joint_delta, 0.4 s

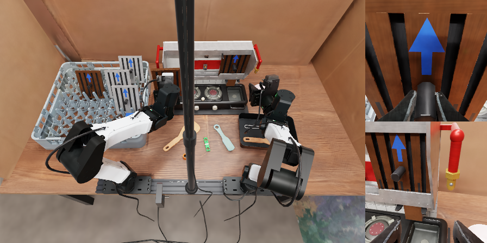R joints -19 69 27 30 -30 -4, 373 -290 241, 97 18 -15, 18 -98 -1, 42. L joints -41 77 44 10 -40 -16, 364 84 239, 95 2 -32, 3 -100 2, 16. Camera -196 12 880, 52 1 -86, 1 -100 -1

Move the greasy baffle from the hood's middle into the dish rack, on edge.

R527510505509538509501 L609403433515625573484
